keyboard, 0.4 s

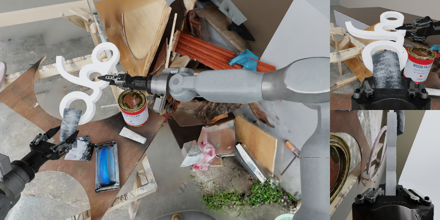R -224 589 452, -98 9 20, -14 -96 -23, 20. L -320 633 276, 28 46 84, 95 -5 -29, 65. Camera 798, 0 87 49, 100 0 0

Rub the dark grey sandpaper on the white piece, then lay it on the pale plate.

R> x20 L> a10 f1 w3 x40
